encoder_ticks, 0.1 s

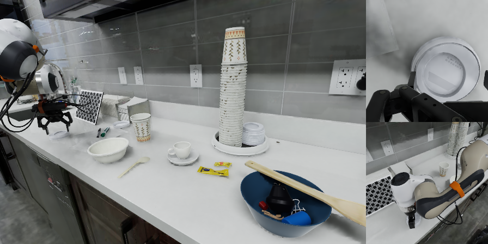R joints 18 54 41 -80 -36 119 6, 485 534 21, -3 0 -100, -86 50 2, 88. Camera 146 -567 361, 75 58 -33, 59 -80 -6
2253,2658,2515,1143,1635,3398,2116,88

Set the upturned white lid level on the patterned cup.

2250,2652,2514,1126,1620,3416,2123,87
